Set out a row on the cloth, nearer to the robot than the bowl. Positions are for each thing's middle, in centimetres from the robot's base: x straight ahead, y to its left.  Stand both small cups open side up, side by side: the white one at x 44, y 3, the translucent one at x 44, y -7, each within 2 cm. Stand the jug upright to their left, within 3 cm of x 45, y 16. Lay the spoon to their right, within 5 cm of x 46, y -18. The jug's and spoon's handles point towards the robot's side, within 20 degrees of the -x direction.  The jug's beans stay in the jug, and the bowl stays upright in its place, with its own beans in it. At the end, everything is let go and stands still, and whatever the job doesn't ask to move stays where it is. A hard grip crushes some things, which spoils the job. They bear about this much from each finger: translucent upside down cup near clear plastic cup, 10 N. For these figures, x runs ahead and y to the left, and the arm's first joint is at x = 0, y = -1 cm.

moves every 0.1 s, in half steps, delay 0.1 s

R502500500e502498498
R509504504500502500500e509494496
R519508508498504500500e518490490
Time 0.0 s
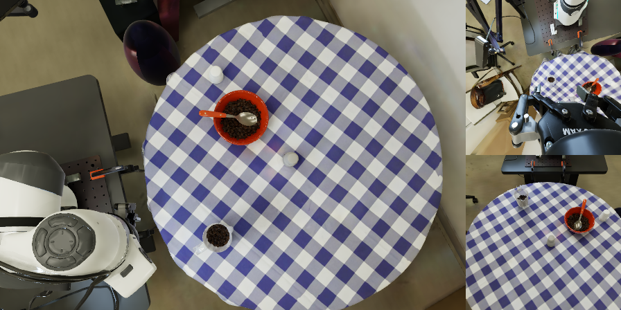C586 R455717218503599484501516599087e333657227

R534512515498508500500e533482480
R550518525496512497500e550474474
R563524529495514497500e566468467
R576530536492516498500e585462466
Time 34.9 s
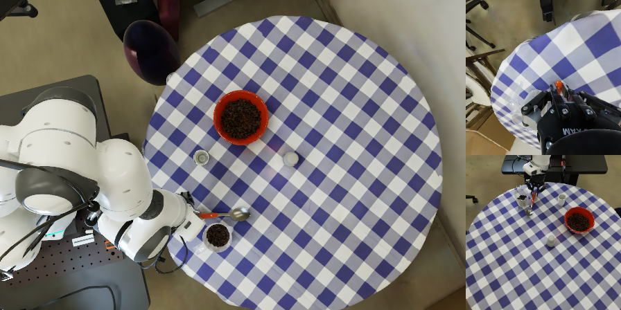C586 R476829222522596483492520598018e432677262

hold
hold
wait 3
R498496500500500498518
R498496500500500498518
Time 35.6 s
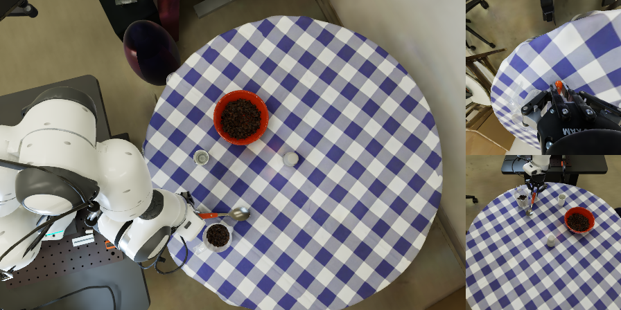C586 R476828222522596483492520598018e432677262

R498496500500500500518e497494493
R498498500500500500510e497494493
R496482501
R491468504
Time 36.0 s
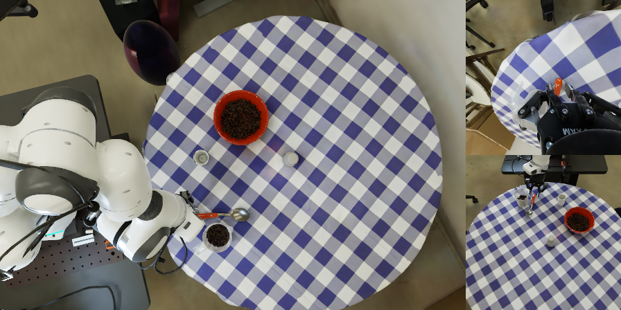C586 R476828222523596483492519598036e431676262

R482430510
R474396515
R470376516501496504516
R466368517505492507516
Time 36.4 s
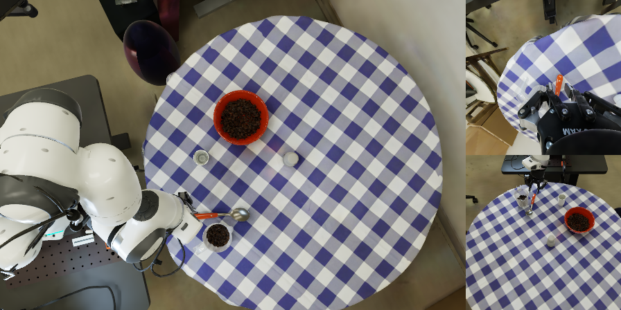C586 R475818221524595481492522597039e423666255

R478396496509480514512
R495424473514470519500
R512446449516460522500e416452350
R527456426515452526500e444476403
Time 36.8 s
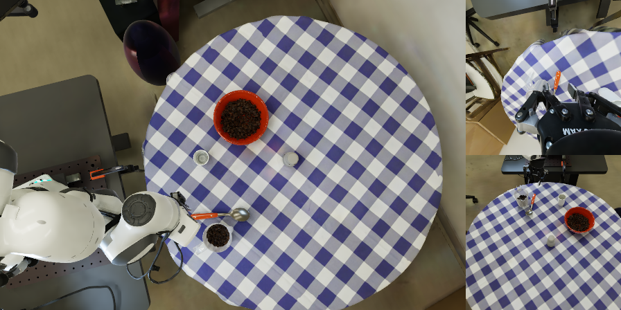C586 R473808221519597485484519597051e408652238

R532464415515446528500e468488438
R534470413514442529500e486496460
R533474427513448525500e497500473
R536480434514450523500
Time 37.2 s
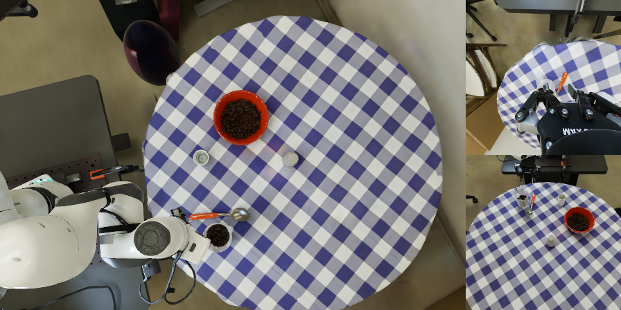C586 R475804211511599491465512593051e403650227

R536488446514456521500
R533494458511466517500
R528504471505476513500
R522518482502486511500
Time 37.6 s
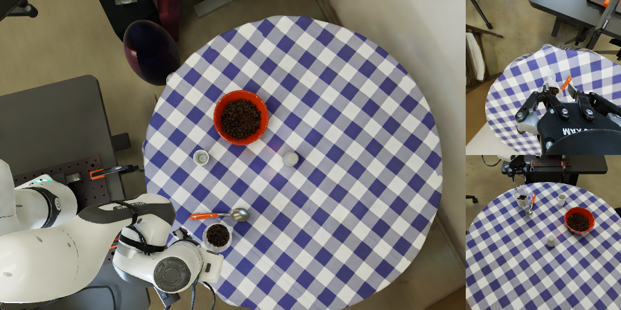C586 R479800203504600499447503584051e403650225

R516526491500492508500
R515532495501496506500
R513532495501498506500
R516532491
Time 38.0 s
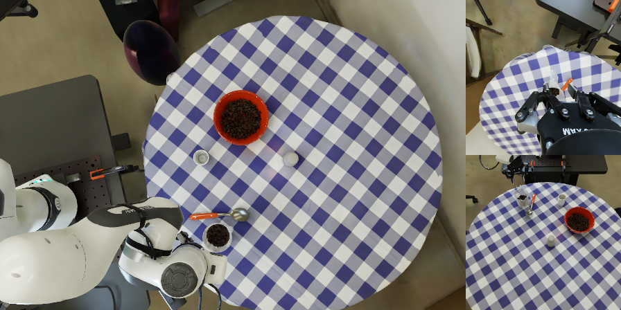C586 R479803203502600500443501582051e406651225

R516526491
R518520491
R518516493
R518512493
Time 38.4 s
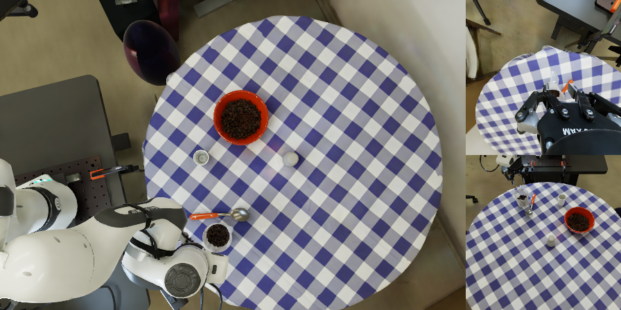C586 R479805202501600500443500582051e408652225

R517510495
R515510495
R513510495
R509510496
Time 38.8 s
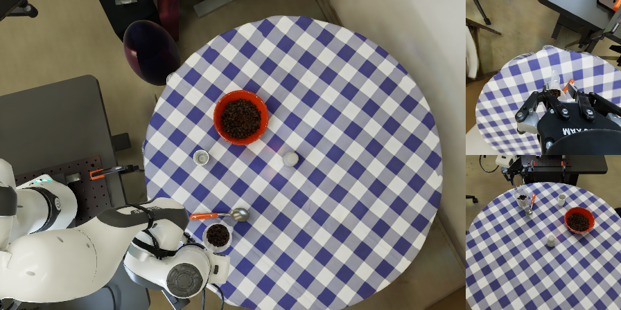C586 R480805202501600500443500582051e409653225

R505506497
hold
hold
R500496502
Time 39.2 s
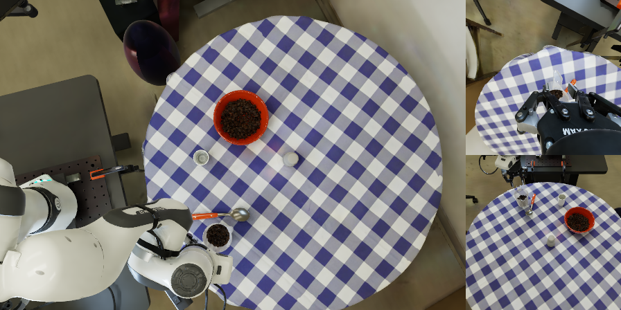C586 R481807201500600500443500582051e411654225

R500496502
R500496502
R498496502
R498496502
R498496502
R498496502
R498496502
R497504504
R495512503500504500500
R495532505500506500500
R493548503500506500500
R494548501
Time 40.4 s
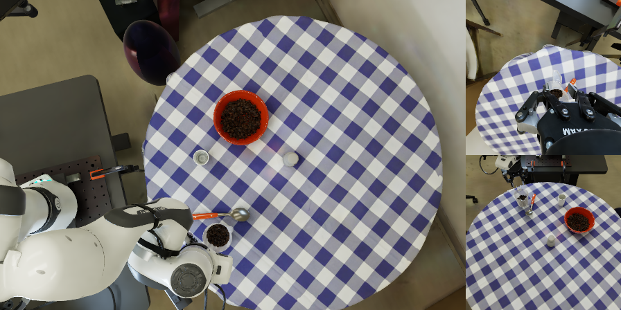C586 R481808202501600501445500584051e412654225

R495548497
R497544495
R501534494498498500460
R503526495498496500460
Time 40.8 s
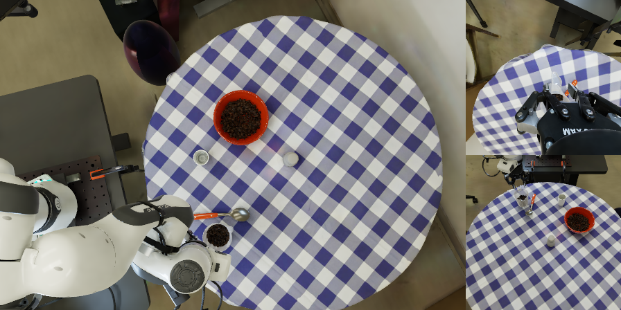C586 R480813203500600500447500585047e416656225

R504518493498496500460
R504514493500496500462
R504500493500496500471
R503490495500494500475
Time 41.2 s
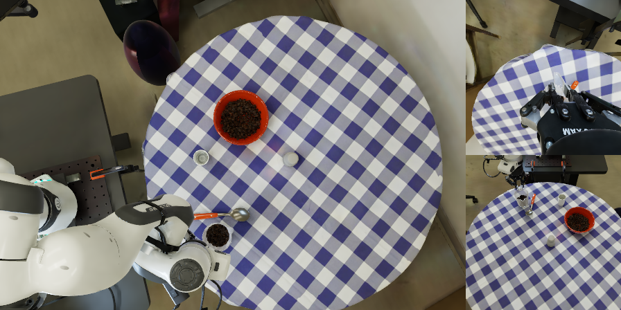C586 R480814203501600500448500585025e417657225

R503478495500496500475
R503468496500496500475
R499470496
R496474497
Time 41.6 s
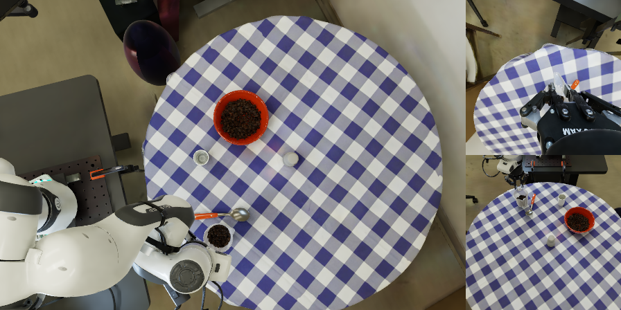C586 R481812202502600500447501585025e416656224

R492482498
R490488500499496504490
R489490502499496504490
R489490502499496504490
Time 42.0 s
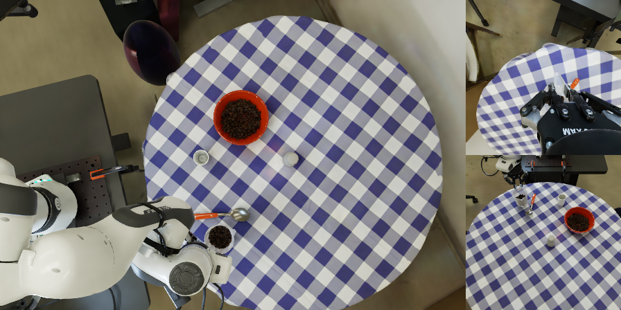C586 R481811202502600500447501585025e415655224

R491490502
R495492503
R495496503
R497500504
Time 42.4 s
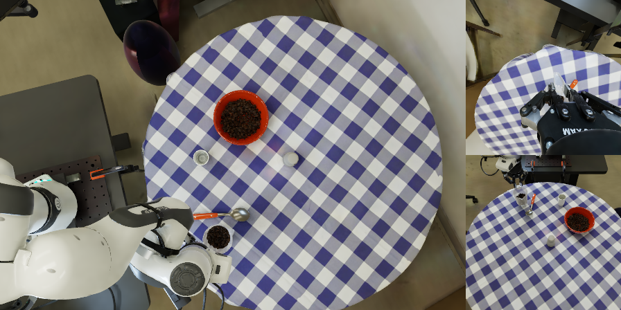C586 R481809202501600500445500584025e414655225

hold
hold
hold
hold
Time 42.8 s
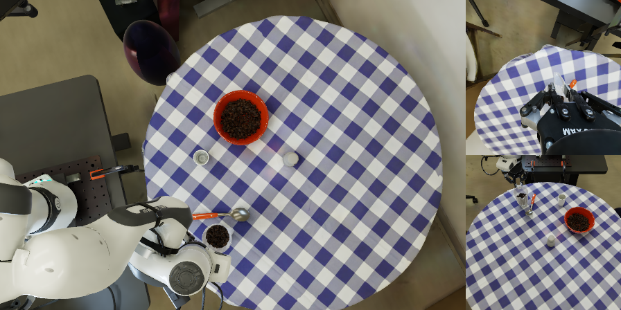C586 R480809202501600500446500584025e413655225

hold
R500486508
R498472518
R492444537500504500490
R487418552500506500490
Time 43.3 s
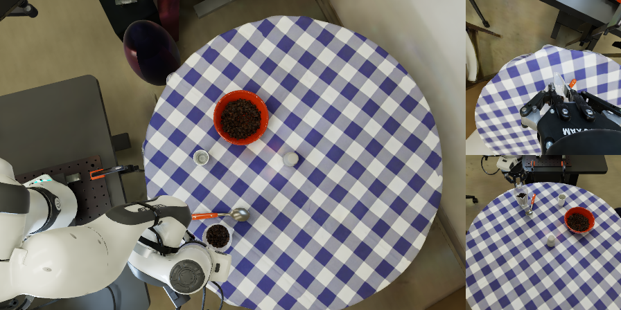C586 R480807204500600499446501584025e410653225

R484412568502508498490
R480416578502510498490
R474436585502510498490
R472456586502510498490
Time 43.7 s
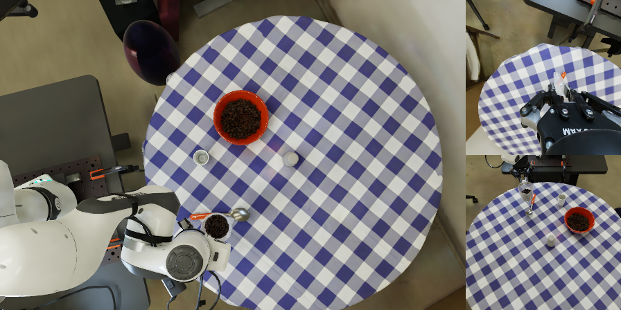C586 R479796214500600499450501587025e399649226

R473474590502510498490
R475486593500508500490
R476492595500508500490
R478494596500508500490
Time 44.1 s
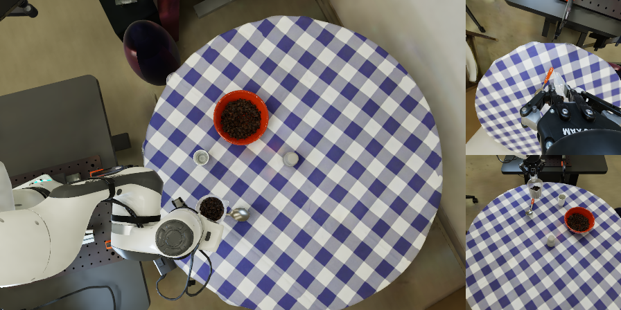C586 R475793228500600500454501589025e392647228

R481496594500508500490
R481496592500508500490
R483496592500508500490
R483496592500508498490
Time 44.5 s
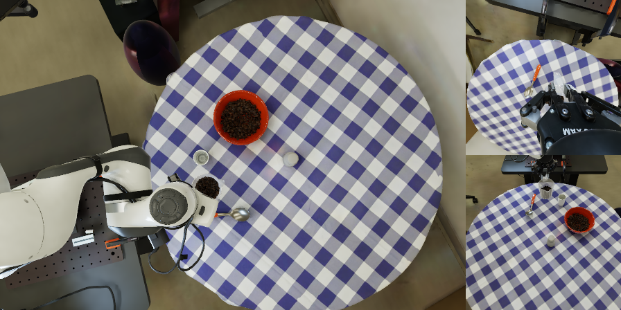C586 R472793242500600499458501591025e390646230

R483496592500508498490
R483498594502508498490
R485498595502508498490
R485498595502510498490
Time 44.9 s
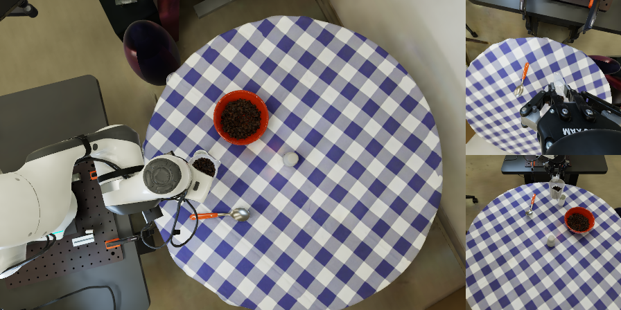C586 R469793255500600499461501592025e389646232

R486498597502510498490
R488500600502510498490
R489502602504510499490
R491506604504510501490
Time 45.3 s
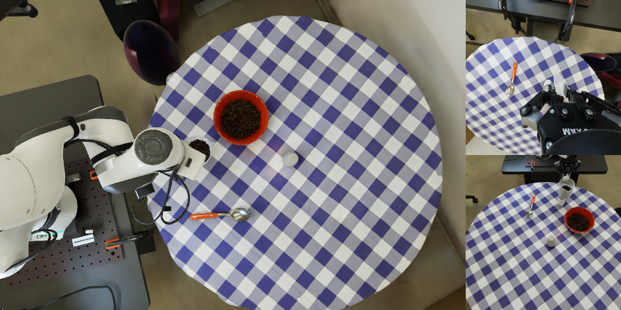C586 R466792267501600498465502594025e388646234

R493516605504510501490
R495528605504510501490
R496546599504510503490
R499562594504510503490
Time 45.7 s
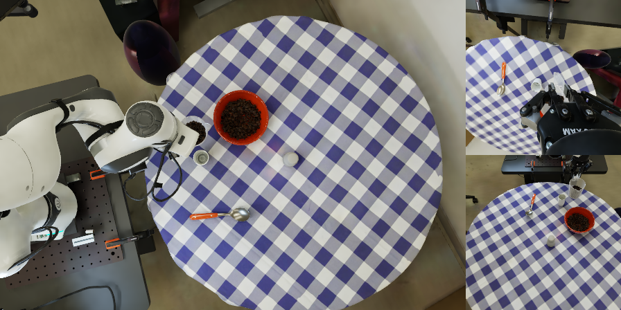C586 R462793282502600499469502595025e391647238

R502576580504510503490
R505582566502510502490
R508576553502506502490
R510570543
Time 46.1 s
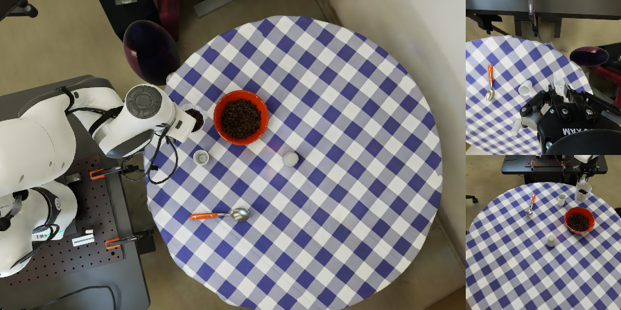C586 R460802290501600499474501596025e399650244

R511560535502504500490e557532551
R512552529e548528545
R511544525
R512538523
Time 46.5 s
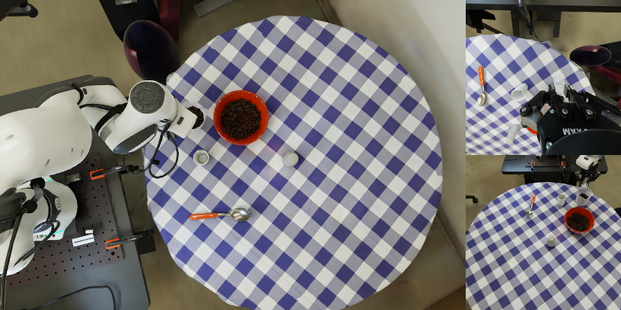C586 R460808293500600498475502597025e405653249

R512536519
R511534517
R511534515
R509532514
